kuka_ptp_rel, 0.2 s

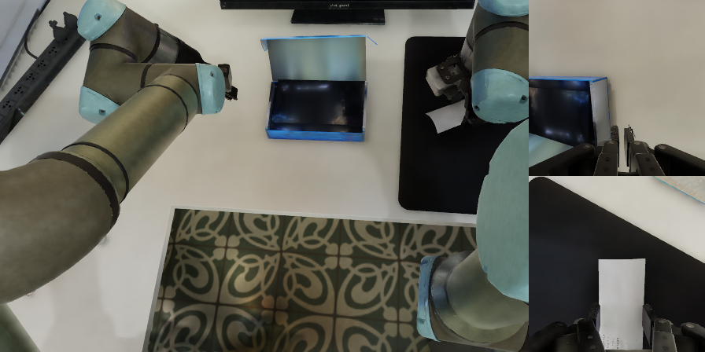R joints 63 -92 135 -134 -90 61, 396 -355 73, 2 0 -100, 100 4 2, 46. L joints 66 -62 101 -137 -118 0, 586 54 99, -6 -48 -88, 41 79 -46, 8. Camera 12 12 902, 42 3 -91, -27 -95 -16

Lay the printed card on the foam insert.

R: PTP_REL {A1 1.62, A2 -0.15, A3 0.15, A4 0.06, A5 0.02, A6 2.46}
R: GRIP(45.7)
